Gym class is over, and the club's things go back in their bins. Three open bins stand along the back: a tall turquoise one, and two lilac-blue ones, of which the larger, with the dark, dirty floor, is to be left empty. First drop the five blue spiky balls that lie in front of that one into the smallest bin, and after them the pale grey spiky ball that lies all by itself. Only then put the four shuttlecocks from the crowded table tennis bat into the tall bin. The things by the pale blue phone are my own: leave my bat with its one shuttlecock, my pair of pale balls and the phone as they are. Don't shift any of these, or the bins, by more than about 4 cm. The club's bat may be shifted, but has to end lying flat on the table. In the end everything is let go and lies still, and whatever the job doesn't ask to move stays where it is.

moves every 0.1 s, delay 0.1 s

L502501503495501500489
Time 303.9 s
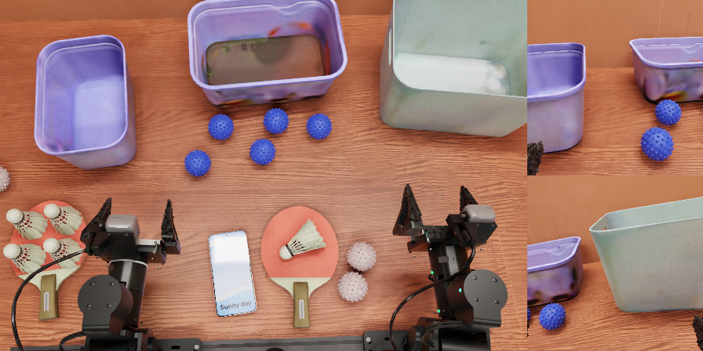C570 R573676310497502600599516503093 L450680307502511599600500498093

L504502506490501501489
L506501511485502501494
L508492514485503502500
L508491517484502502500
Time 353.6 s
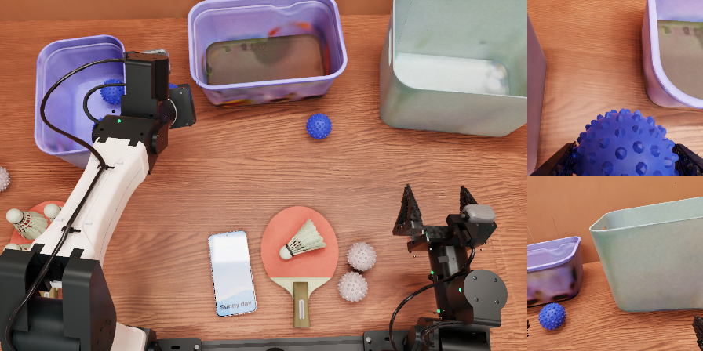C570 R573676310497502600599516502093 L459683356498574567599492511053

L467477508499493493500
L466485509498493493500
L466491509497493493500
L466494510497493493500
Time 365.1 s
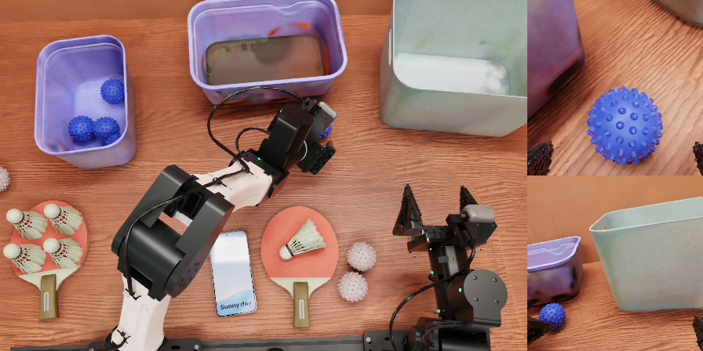C570 R573676310497502600599516502093 L528712356545561565575514435081

L509515510
L508514510
L508514510
L507514509
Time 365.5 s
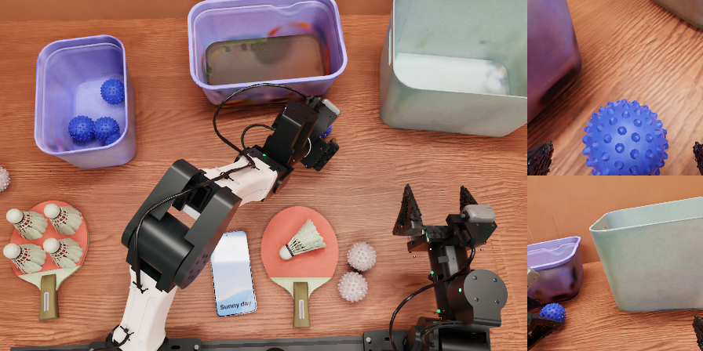C570 R573676310497502600599516502093 L530714358545561565575514435081

L507514509
L506512507499500501494
L504510505499500501494
L503509504499500501489
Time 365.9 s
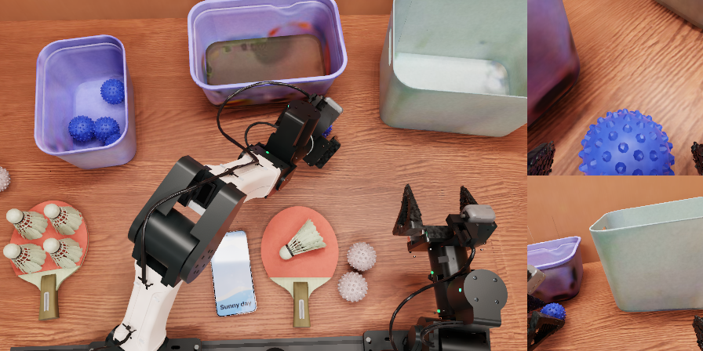C570 R573676310497502600599516502093 L531715360545561565575514435079

L503510503499500501489
L503510503499500501489
L502511503499500501489
L501510501499500501489
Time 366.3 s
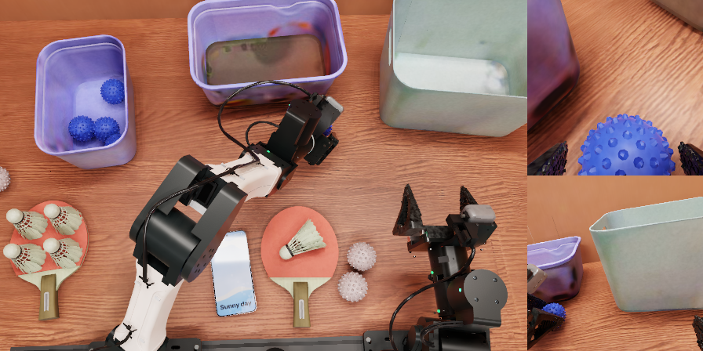C570 R573676310497502600599516502093 L532716361546561565574514435061

L501506501499500500489
L501501501500500500489
L501500501500500500489
L500500500500500500494
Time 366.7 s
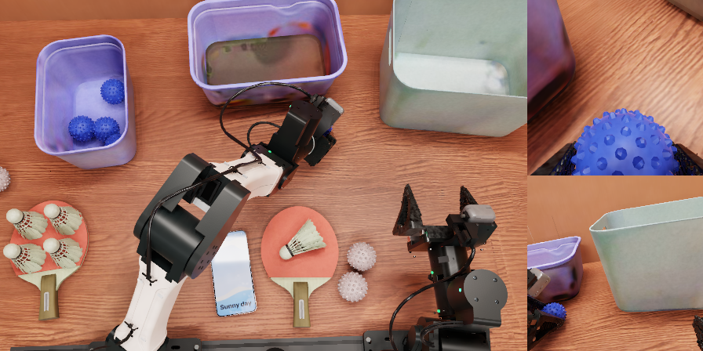C570 R573676310497502600599516502093 L532718361545562565574514435052

L500500500500500500494
L500500500500500500494
L500500500500500500504
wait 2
L494485498498496499500
L487471497495491498500
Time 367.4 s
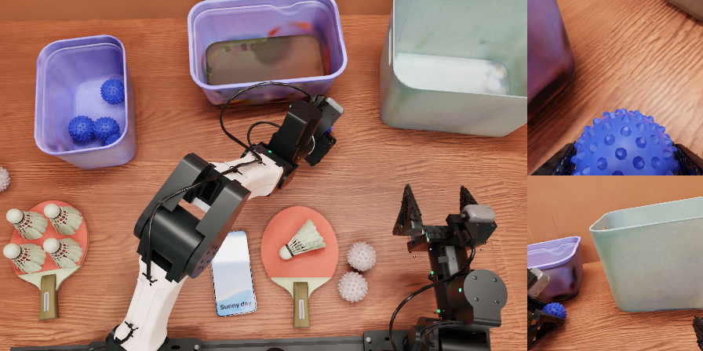C570 R573676310497502600599516502093 L532718361545562564574514435052

L471456494492485497500
L458442496492481494500
L456439500496481492500
L452448502497481492500
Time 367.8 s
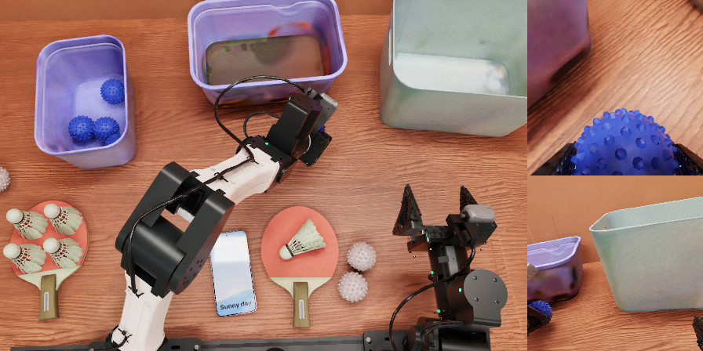C570 R573676310497502600599516502093 L527712357538570560579509439052

L449467498495482495500
L449479494493484496500
L450479494494485496500
L451475495495486496500
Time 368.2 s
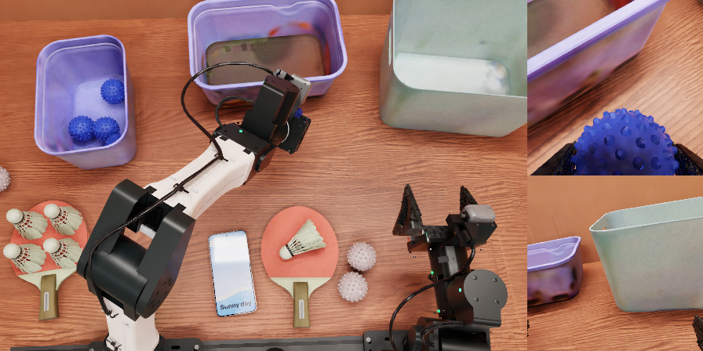C570 R573676310497502600599516502093 L513699357531572562589502454052

L452473494496486495500
L454474494496487495500
L454477493495487495500
L454479493495488495500
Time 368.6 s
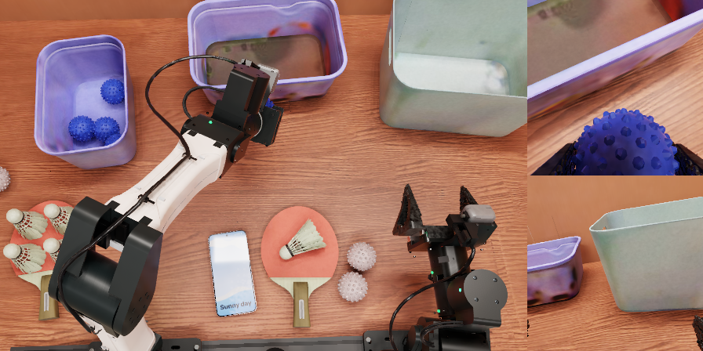C570 R573676310497502600599516502093 L501693356524575562593499464052

L455477494496488494500
L457473496498489493500
L458471497499489493500
L459470498499489493500
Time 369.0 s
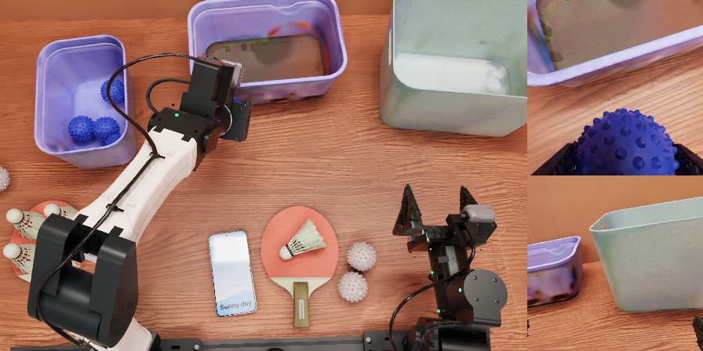C570 R573676310497502600599516502093 L484690354517580557597496477052

L459469499500489493500
L459468500500489493500
L459468499501490493500
L459469500501490493500
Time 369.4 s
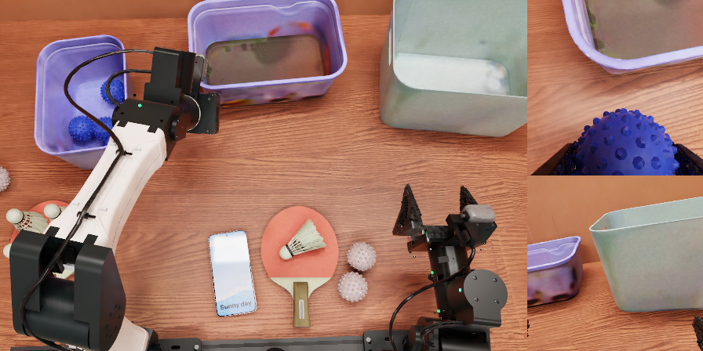C570 R573676310497502600599516502093 L471686353513583554599492489052

L459470499501490494500
L459471499501490494500
L459473498501490494500
L459475498501490494500
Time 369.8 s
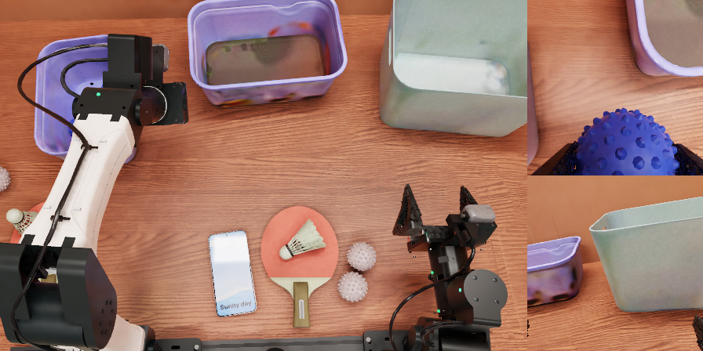C570 R573676310497502600599516502093 L457681353509585552599488501052

L458478498501490494500
L458482499500491495500
L458489499499491495500
L458496500498491495500
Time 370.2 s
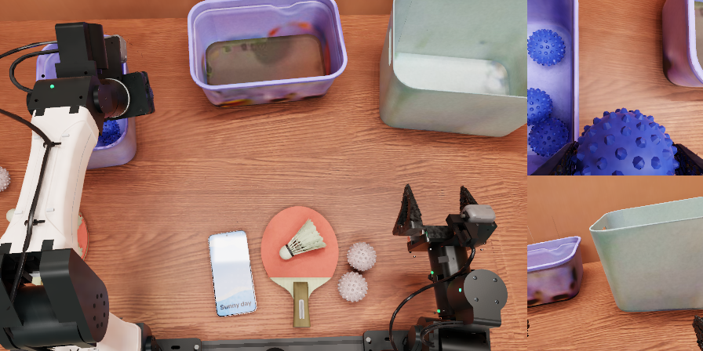C570 R573676310497502600599516502093 L443675353506585552598485513052

L459505499497491495500
L460509499496491495500
L463514499496491496500
L464518499496491496500
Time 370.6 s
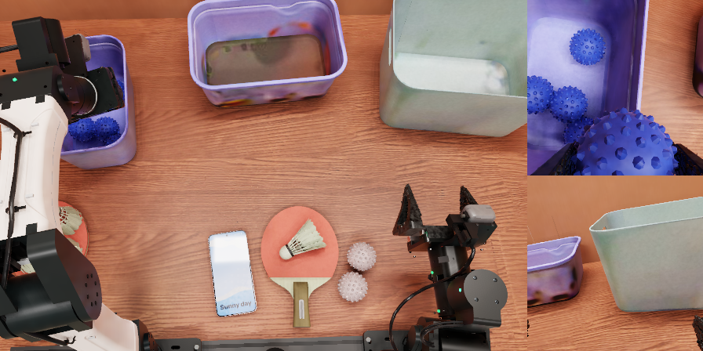C570 R573676310497502600599516502093 L430678353503587549595483525052

L470522499496492497500
L476521501496493498500
L481518502497494499500
L485510502499495500500
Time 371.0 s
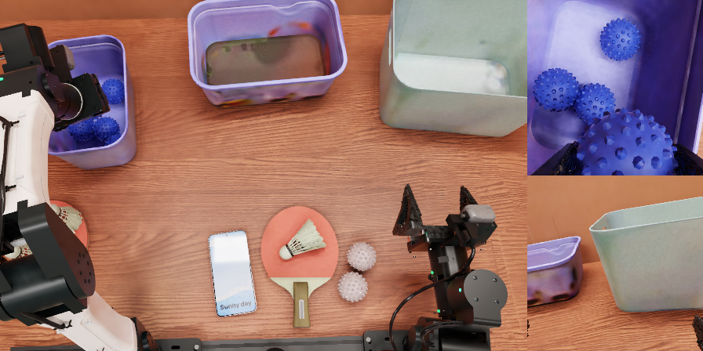C570 R573676310497502600599516502093 L422685353502590543593482532052

L485507501500495500500
L486506501500495501500
L486508500499495501500
L487509499499494501500
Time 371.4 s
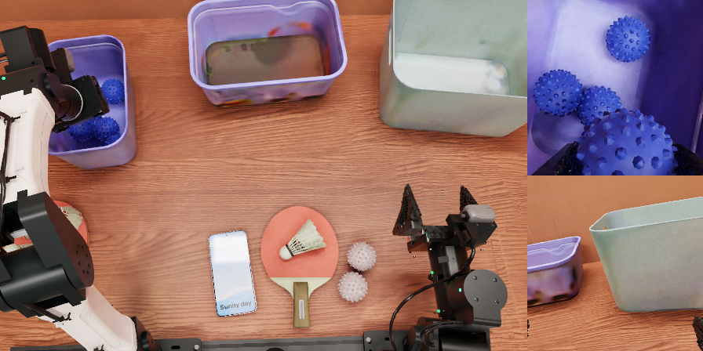C570 R573676310497502600599516502093 L421689354502591541593483533052

L487508499499494500500
L487508498499494500500
L487510498499494500500
L487509498499495500500
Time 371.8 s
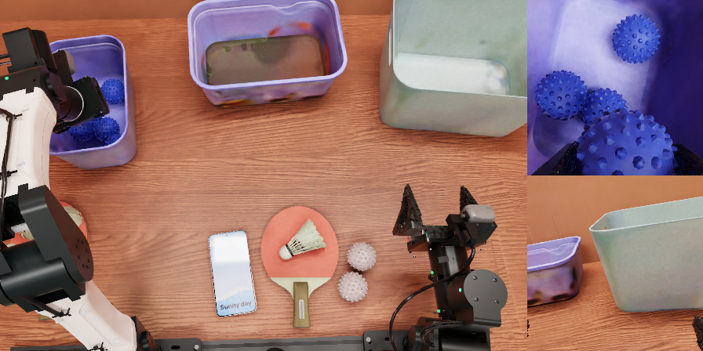C570 R573676310497502600599516502093 L419692355500592540592484535052

L489507496499495500500
L490505496499495500500
L491503496499496500530
L491503496500496500530
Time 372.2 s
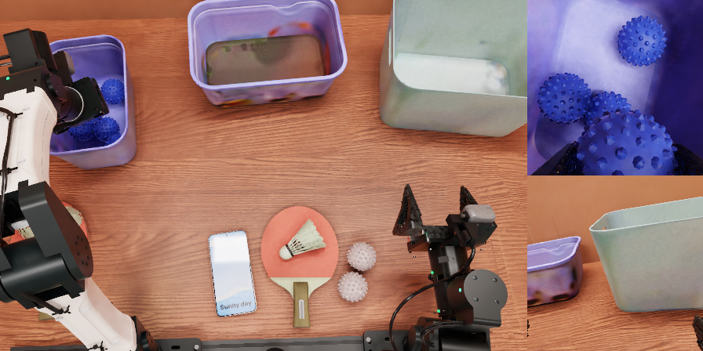C570 R573676310497502600599516502093 L418693355499592540592485536059

L492503496500496500517
L492503496499496499500
L494504494499497499500
L496503495
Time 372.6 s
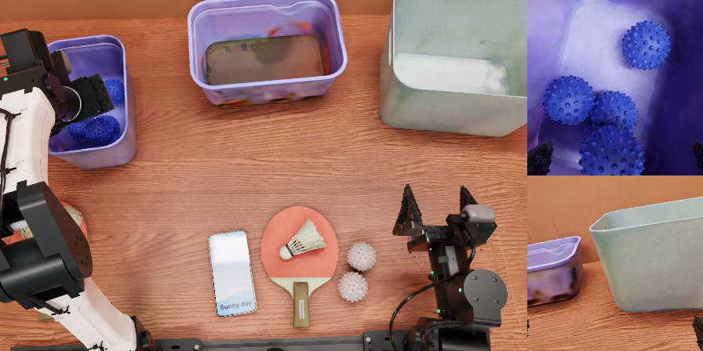C570 R573676310497502600599516502093 L417693355498591541591485538081

L499504496
L501502498
hold
hold
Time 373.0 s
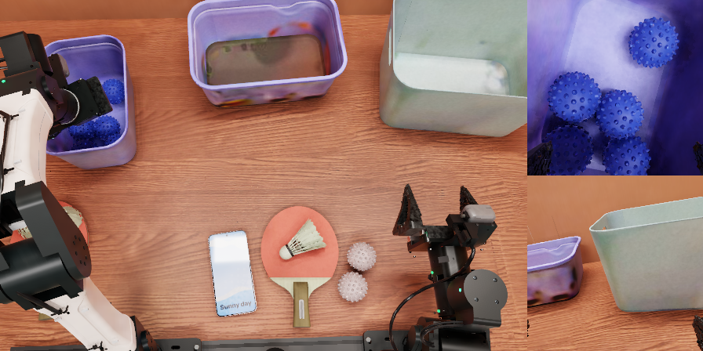C570 R573676310497502600599516502093 L416694354498592540591485539081

hold
hold
hold
hold
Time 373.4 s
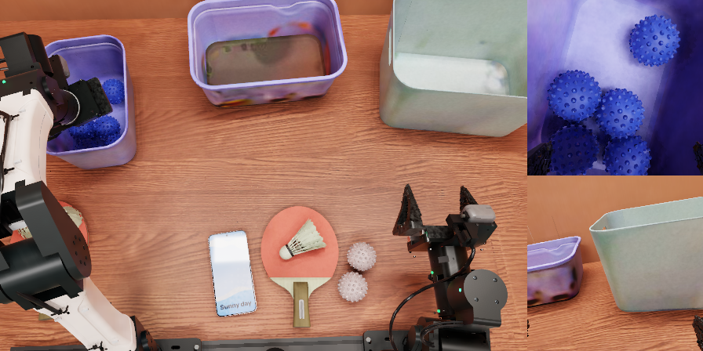C570 R573676310497502600599516502093 L416694354499592539591485539081

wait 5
L498484495500496503500
L496469490500493505500
L486454482501488507500
L476441481504486509500
L467446482506487509500
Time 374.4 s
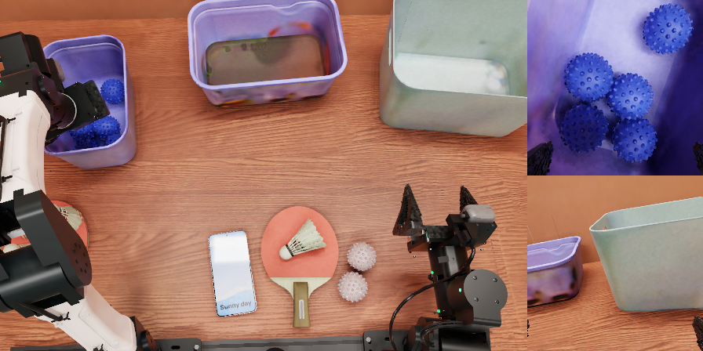C570 R573676310497502600599516502093 L416692349495594535589488544081

L461459481506488507500
L461476480504490505500
L463485479503491503500
L465492479503493503500
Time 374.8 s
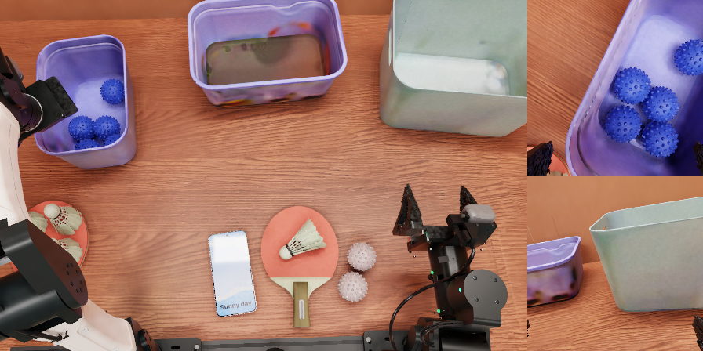C570 R573676310497502600599516502093 L403679343483591538582491557081

L466496478503495503500
L468503479502497502500
L470506479501498502500
L473511481501499502500
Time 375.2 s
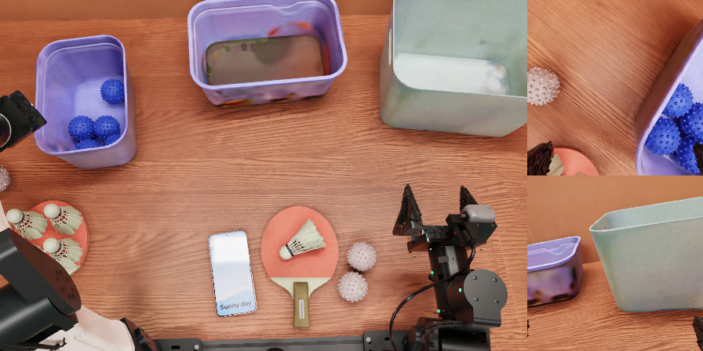C570 R573676310497502600599516502093 L390680335477590538575492565081

L476513482501499502500
L478517483500500503500
L480520484499500503500
L483521485498501503500
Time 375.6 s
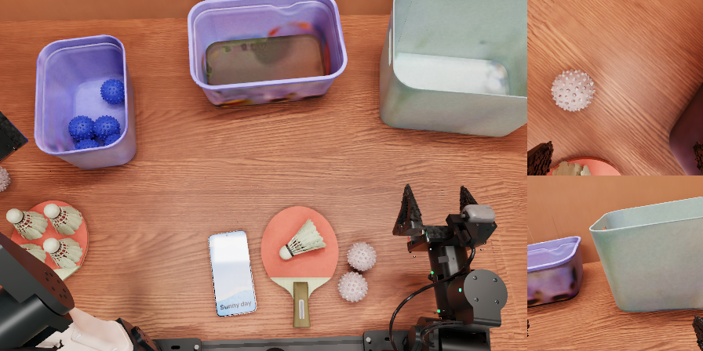C570 R573676310497502600599516502093 L381686330473589537572493569081

L486521487498501503500
L488520489497501502500
L493514492497502501500
L494514494497502501500
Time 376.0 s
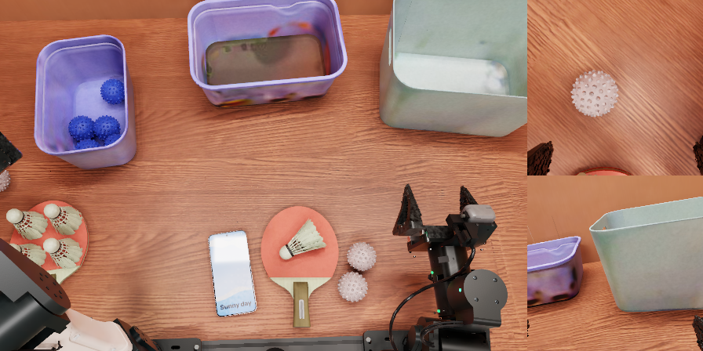C570 R573676310497502600599516502093 L376692326470588536571496570081

L494516495497502501500
L494517494497501501500
L494517493496501500500
L495516493496501500500
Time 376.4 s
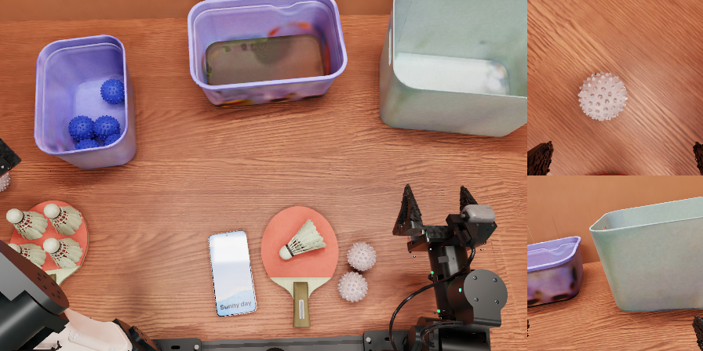C570 R573676310497502600599516502093 L374694324468587537571497570081

L495515494496501501500
L495515495497501501500
L495515495497501500500
L496513495496500500500
